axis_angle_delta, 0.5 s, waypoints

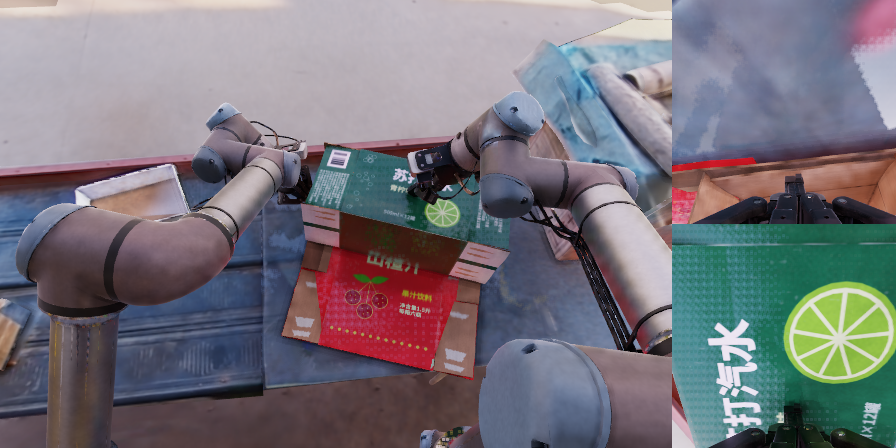R 565 -188 203, 16 39 -91, -93 36 -1, 0. L 650 34 46, -39 -64 -66, 85 -52 0, 1. Camera 60 25 995, 48 -4 -87, -8 -100 0

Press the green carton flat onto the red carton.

right position: -0.8 0.3 -0.5; rotation: 0.18 0.97 -0.16 0.6; gripper: 0.0
left position: 0.9 2.4 3.1; rotation: 0.00 -1.00 0.01 0.4; gripper: 2.2
